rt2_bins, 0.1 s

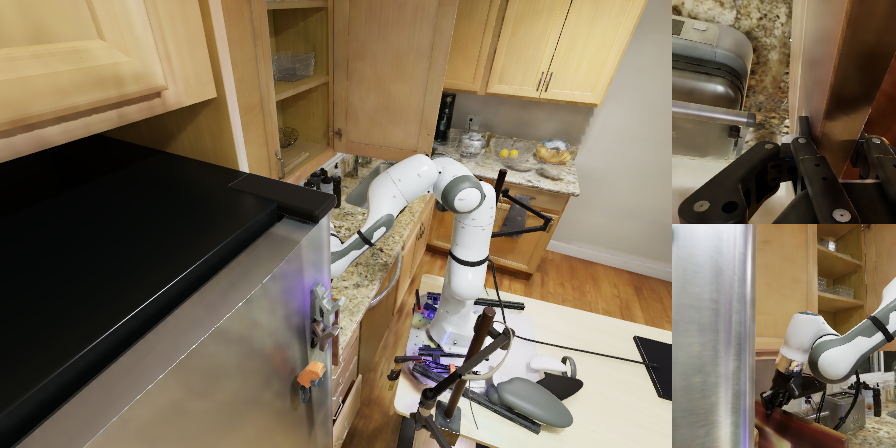R 601 277 303, 44 5 -90, -8 100 2, 24. Camera 125 901 1083, 28 -77 -57, -94 -34 0

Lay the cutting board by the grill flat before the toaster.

0 125 128 132 128 129 128 254
